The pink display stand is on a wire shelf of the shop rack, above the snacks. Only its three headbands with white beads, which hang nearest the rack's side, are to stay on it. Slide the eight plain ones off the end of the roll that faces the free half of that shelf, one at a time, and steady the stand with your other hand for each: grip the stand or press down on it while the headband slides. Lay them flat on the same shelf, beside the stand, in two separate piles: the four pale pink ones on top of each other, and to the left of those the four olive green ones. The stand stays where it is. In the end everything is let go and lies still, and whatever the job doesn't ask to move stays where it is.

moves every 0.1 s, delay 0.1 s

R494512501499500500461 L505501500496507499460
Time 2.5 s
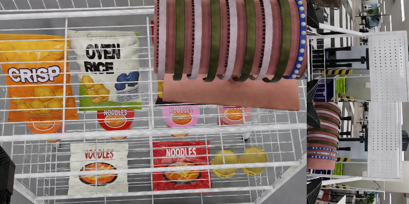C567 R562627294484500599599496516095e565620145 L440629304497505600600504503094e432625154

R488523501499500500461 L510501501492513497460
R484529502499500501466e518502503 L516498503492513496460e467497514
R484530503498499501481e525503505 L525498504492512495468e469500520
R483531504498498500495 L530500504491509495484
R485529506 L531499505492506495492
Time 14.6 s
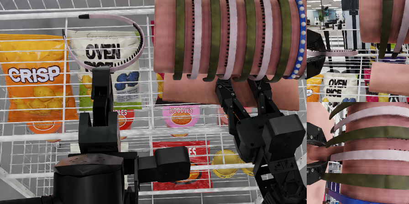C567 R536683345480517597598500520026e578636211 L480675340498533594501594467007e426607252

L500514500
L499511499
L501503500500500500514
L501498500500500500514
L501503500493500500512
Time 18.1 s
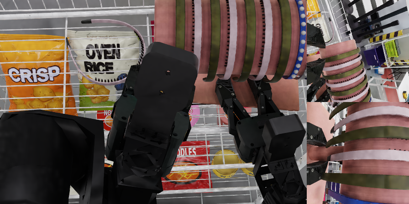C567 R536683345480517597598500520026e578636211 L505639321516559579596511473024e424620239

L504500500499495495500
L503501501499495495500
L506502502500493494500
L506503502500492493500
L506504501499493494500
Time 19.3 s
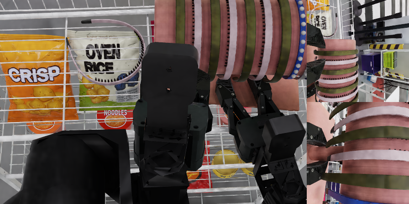C567 R536683345480517597598500520026e578636211 L509640324511557582599496489024e432626234

L502517519
L501510513
L503504507
L502502504
L502500502500500500475
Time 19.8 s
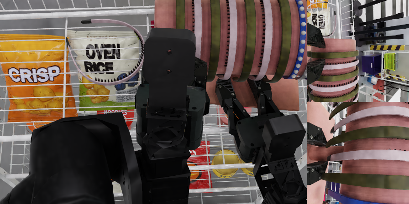C567 R536683345480517597598500520026e578636211 L509646330510557581599496490024e433626236

L501499501500500500475
L501499501500500500484
L501500500500500500489
L501500500500500500489
L501500500500500500489
L492499501
L484498501
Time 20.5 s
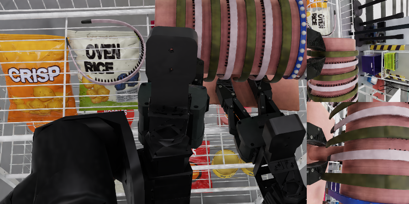C567 R536683345481517597598500520026e578636211 L510646331511557581599496490011e433625236

L472499502
L467500502e470495494
L465500502
L469498501502503507490
L472497499504506515490
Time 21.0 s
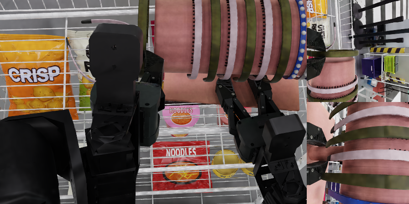C567 R536683345481517597598500520026e578636211 L493646331509557581599500489011e420622234

L472495499505508517490
L471496498505508517490
L469498498504508517490
L471499496504508517490
L469500495505507518490
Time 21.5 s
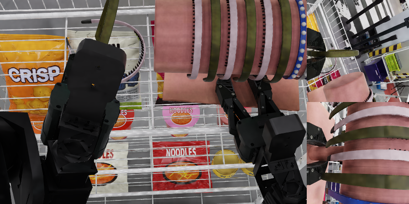C567 R536683345481517597598500520026e578636211 L477645330503554584592532476011e407614233

L470503493505508517490
L470505493504508517490
L470506493504508518490e479487490
L473508492504508517490e481487489
L473512490504508517490
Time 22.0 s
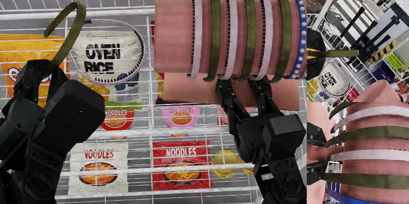C567 R536683345481517597598500520026e578636211 L463647327499548587574559468011e397606230

L474514490504508517490
L475515491503508517490
L477518491503508517490
L478519492504508517490
L482523491503508517490
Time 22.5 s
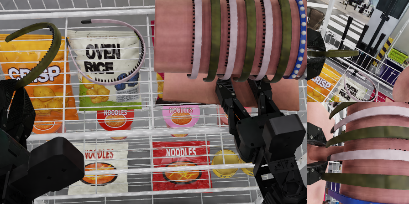C567 R536683345481517597598500520026e578636211 L449655322497541591543583464011e389599225

L482526492503507518490
L485527494503507516490
L488525495502506514490
L490520496502504511490
L495517498502503508490
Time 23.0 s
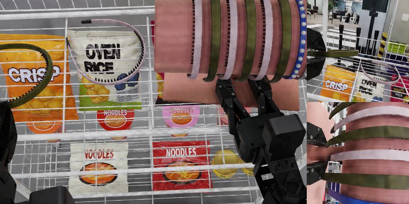C567 R536683345481517597598500520026e578636211 L442667319497536593515592465011e388599224

L498514499501503506490
L499510499501503505490
L499508499501502504490
L500508499501502504490
L500507500501502504490
